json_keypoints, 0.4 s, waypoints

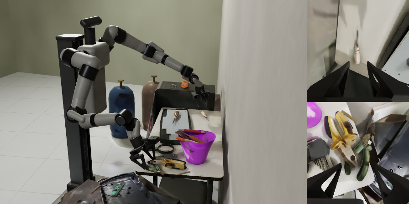R 460 -360 26, 54 -8 -84, -15 -99 0, 85. L 568 314 84, 19 9 -98, -86 -47 -21, 46. Camera 939 -1664 833, -31 89 -34, 94 33 0
{"right": {"points": [395.2, -350.4, 127.1, 467.3, -308.4, 26.1, 451.8, -412.2, 26.4]}, "left": {"points": [545.3, 303.0, 201.2, 540.1, 298.4, 77.0, 596.4, 329.0, 90.8]}}

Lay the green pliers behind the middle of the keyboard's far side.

{"right": {"points": [396.5, -347.9, 117.1, 465.5, -326.3, 16.2, 456.0, -389.2, 16.3]}, "left": {"points": [538.1, 307.6, 219.3, 531.9, 303.2, 95.1, 588.0, 335.3, 108.7]}}
